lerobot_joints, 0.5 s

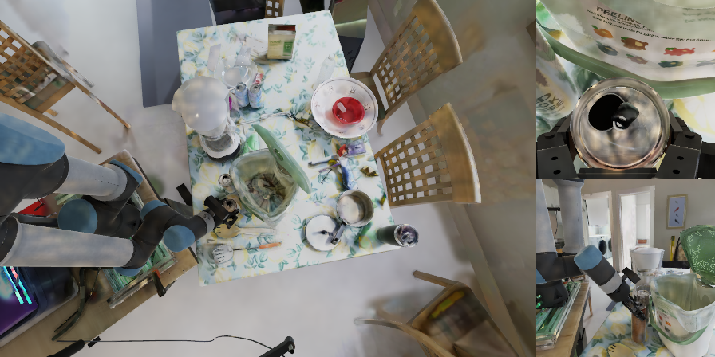R joints -246 -76 149 -172 -56 -75, 387 -206 127, 56 11 -82, 20 -98 0, 53. Camera 449 -372 1013, 14 19 -97, 81 -58 1
{"j1.pos": -246.2, "j2.pos": -75.8, "j3.pos": 149.3, "j4.pos": -172.1, "j5.pos": -56.1, "j6.pos": -74.9, "grip.pos": 62}

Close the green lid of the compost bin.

{"j1.pos": -246.3, "j2.pos": -76.0, "j3.pos": 149.6, "j4.pos": -172.3, "j5.pos": -55.9, "j6.pos": -75.0, "grip.pos": 100}
